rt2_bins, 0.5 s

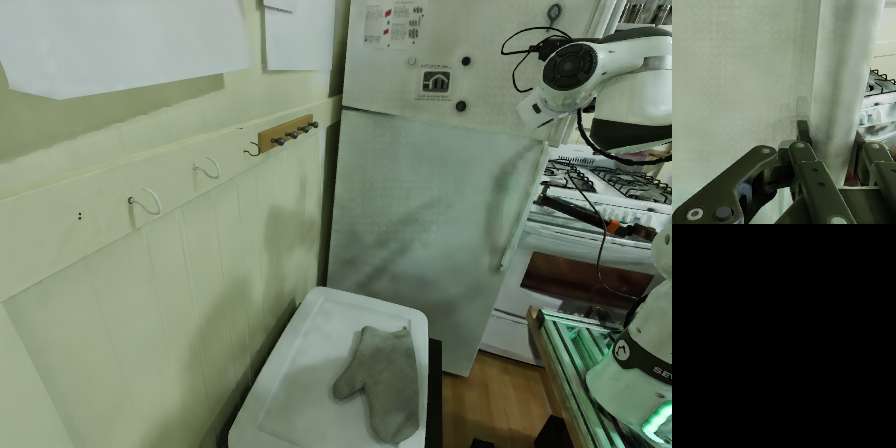R 410 137 805, 90 -37 -23, -38 -93 2, 28. Camera -536 468 871, 87 20 -46, 26 -96 8

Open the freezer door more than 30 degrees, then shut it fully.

0 171 112 128 127 127 146 255
